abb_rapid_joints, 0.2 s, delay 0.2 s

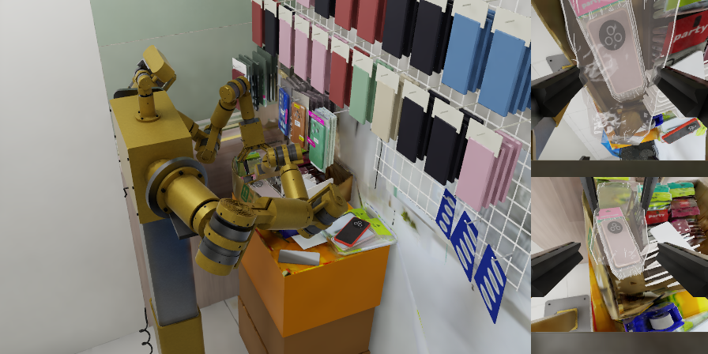R joints -29 92 27 -75 47 63 -4, 372 181 177, 21 68 -71, 98 -16 14, 90. L joints 41 90 -66 -108 -31 140 -140, 396 289 135, 13 -13 -98, 98 -15 15, 83. Camera -265 -1390 1348, 31 76 -56, 93 -38 0
T_ROB_R: MoveAbsJ [-29.1,92.5,27.4,-75.0,46.9,63.0,-3.6], vmax, fine, tool0;
T_ROB_R: g_MoveTo 89.8;
T_ROB_L: MoveAbsJ [40.7,89.6,-65.7,-107.8,-31.0,140.1,-140.4], vmax, fine, tool0;
T_ROB_L: g_MoveTo 82.5;

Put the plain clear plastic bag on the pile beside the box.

T_ROB_R: MoveAbsJ [-30.2,95.7,27.1,-67.9,46.2,59.1,-6.8], vmax, fine, tool0;
T_ROB_R: g_MoveTo 90.8;
T_ROB_L: g_MoveTo 75.9;
